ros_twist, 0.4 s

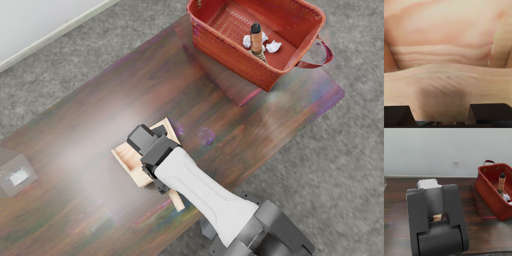R -16 214 47, -18 5 -98, 87 -46 -19, 19. Camera 13 162 757, 21 13 -97, 55 -84 0

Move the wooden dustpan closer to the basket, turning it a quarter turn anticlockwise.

twist: {linear: {x: 0.010, y: -0.035, z: -0.017}, angular: {x: 0.01, y: 0.01, z: 0.16}}
gripper: {position: 0.000}
